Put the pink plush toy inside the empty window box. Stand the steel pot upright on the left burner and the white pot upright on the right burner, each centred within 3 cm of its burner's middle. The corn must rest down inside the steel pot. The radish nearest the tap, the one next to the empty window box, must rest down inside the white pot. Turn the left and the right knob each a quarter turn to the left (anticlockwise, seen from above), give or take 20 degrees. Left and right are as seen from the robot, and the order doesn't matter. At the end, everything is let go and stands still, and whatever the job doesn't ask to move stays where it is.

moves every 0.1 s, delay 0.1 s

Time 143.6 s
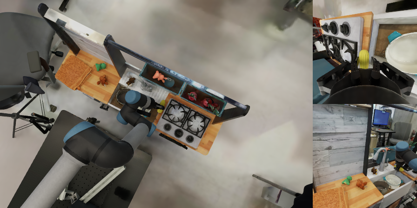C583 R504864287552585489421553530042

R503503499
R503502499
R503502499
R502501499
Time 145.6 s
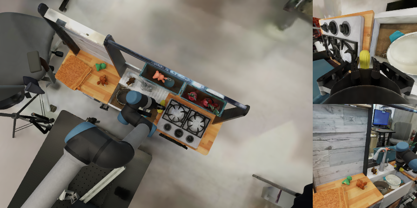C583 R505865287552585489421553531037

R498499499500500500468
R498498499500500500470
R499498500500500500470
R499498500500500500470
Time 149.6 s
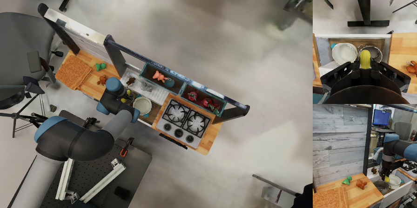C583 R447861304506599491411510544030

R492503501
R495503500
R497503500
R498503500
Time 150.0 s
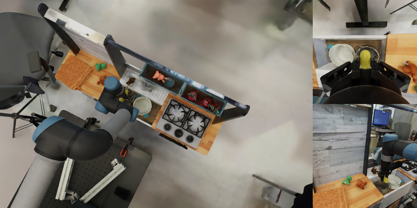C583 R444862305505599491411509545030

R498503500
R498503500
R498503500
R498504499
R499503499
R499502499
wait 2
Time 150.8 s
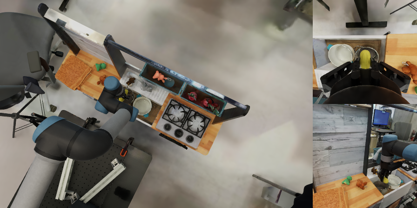C583 R444862305505599491411509545030

hold
R500507501500500502490
R501513502499500503490
R502518503499501505490
R503521504499501505490
R503522504499501506490
R504523504498502506490
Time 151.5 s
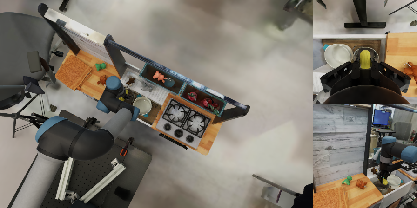C583 R444866305501599490411506545030

R504521504498501505490
R503520502499501504490
R502519501499501503490
R502518500
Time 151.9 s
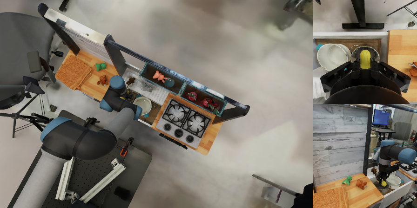C583 R444871306497599489411503546030

R502517499
R502516499
R502514499
R502513499500500501490
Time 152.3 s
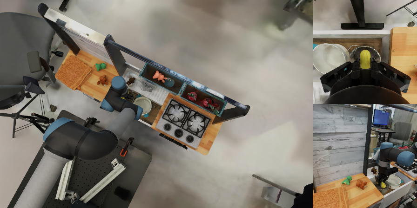C583 R444875306496599488411502546030

R502512499
R502511499
R502510499
R502508499499501501490
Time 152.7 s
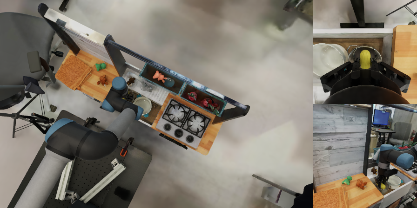C583 R444878306495599488411501546030

R502507499
R502507499
R502506499
R502506499
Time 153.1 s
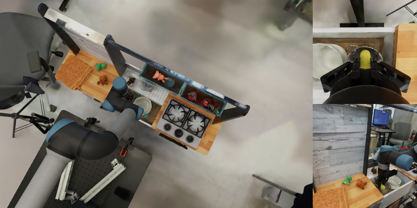C583 R444880306494599488412501547030

R502505499
R502505499
R502504499
R502504499
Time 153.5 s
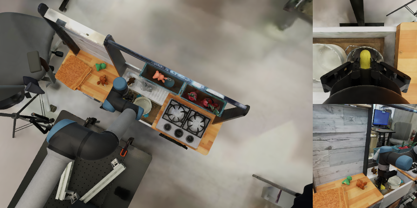C583 R444882306494599487412501547030

R502504499
R502504499
R502504500
R502504500
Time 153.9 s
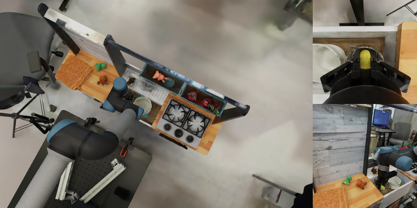C583 R443883306494599487412501547030

R502504500
R502504499500500501490
R502503499
R502502499
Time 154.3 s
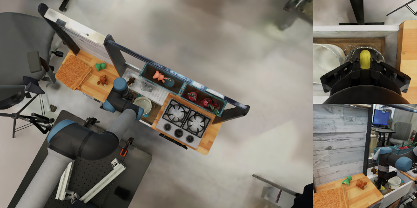C583 R443884306494599487412501547030

R502501500
hold
hold
hold
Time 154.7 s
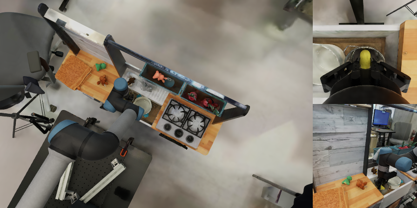C583 R444884306493599487412500547030

hold
R501500500500500500514
R501500500500500500509
R501499500500500500509
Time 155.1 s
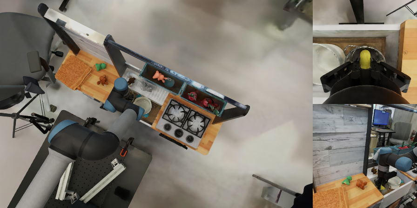C583 R444884306493599487412500547030

R500499500500500500509
R500493500500500500508
R500487500
R500481501
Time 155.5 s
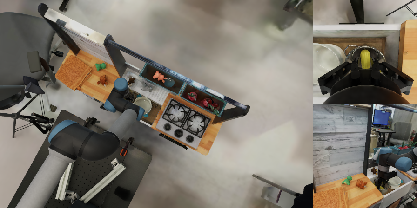C583 R444884305493599487412500547039

R501476502
R501474503
R501476503
R501475503
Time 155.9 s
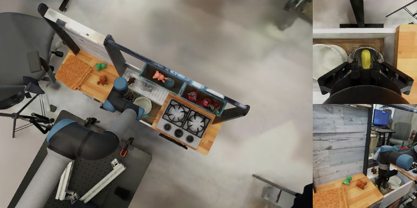C583 R444880305493599487412500547039

R501475503
R502474504
R502472504
R502472504
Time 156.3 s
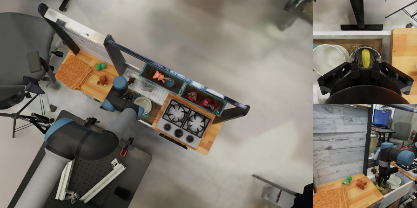C583 R444875306493599487412500547039

R501474503
R501480503
R501486503
R501490502
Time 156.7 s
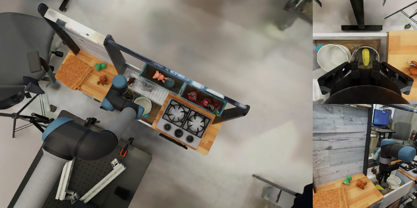C583 R444870306493599487412500547039

R501493502
R500495502
R500495502
R500496502
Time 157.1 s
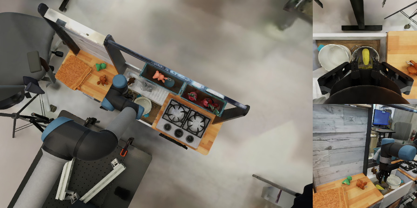C583 R444869306493599487412500547039

R500496502
R500496502
R500496502
R500496502
R500496502
R500497502
R500498501
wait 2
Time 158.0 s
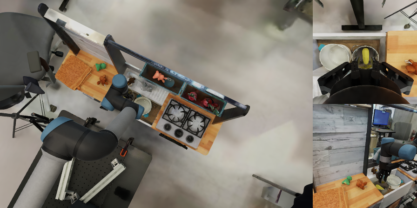C583 R445868306493599487412500547039

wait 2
R528501490501500499500
R589503465503498498500
R645504434505497496500
R633504438504497497500
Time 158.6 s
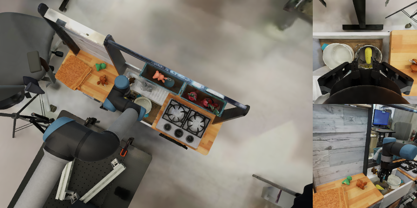C583 R452868304494599488411500546039

R602502450503498497500
R586502452502498497500
R557501467
R539501476
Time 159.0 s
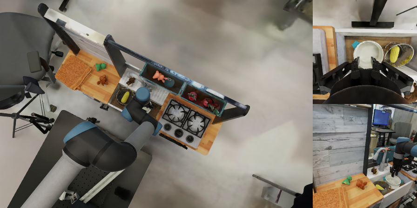C583 R480868291497600491410501545039

R523500486
R512500492
R506500496
R504500498
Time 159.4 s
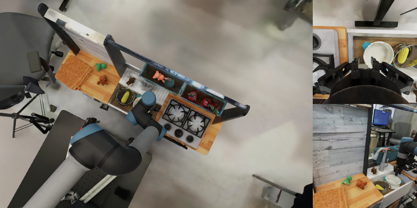C583 R487869286498600492410501544039

R503500498
R502500499
R502500499
R502500499
R502500499
R502500499
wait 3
